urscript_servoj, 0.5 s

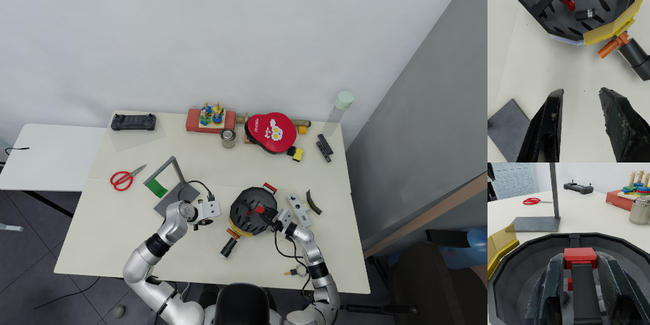R joints -33 -39 20 2 42 13 36, 365 -48 143, 51 85 -11, 86 -51 -1, 26. L joints -91 77 -61 -8 -40 53 -66, 316 139 188, 23 -44 -87, -96 -25 -13, 30. Camera 46 19 1061, 49 2 -87, 7 -100 2
servoj([-0.5812, -0.6842, 0.3486, 0.0382, 0.7270, 0.2272, 0.6341]) # right
rq_move(176) # right
servoj([-1.5805, 1.3403, -1.0653, -0.1480, -0.6986, 0.9222, -1.1479]) # left
rq_move(162) # left

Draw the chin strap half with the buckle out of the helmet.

servoj([-0.5038, -0.5688, 0.2857, 0.1875, 0.7325, -0.0692, 0.7757]) # right
rq_move(221) # right
servoj([-1.6699, 1.1511, -1.1092, 0.1617, -0.6349, 1.0545, -1.1808]) # left
